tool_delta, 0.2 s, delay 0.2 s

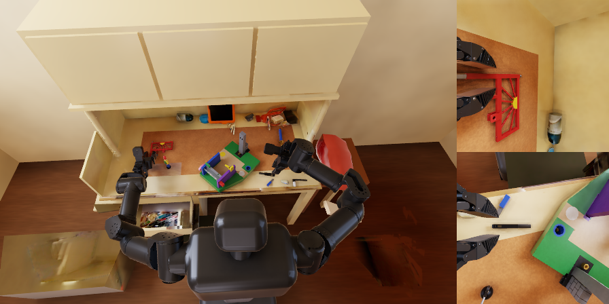R 238 1173 666, -25 97 4, 16 0 99, 29. L -486 1230 811, -3 50 87, 100 -2 5, 33. Camera 1249, -1 83 55, 100 1 0

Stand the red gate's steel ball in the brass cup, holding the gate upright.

R500500500500500500499 L500498500500500500467
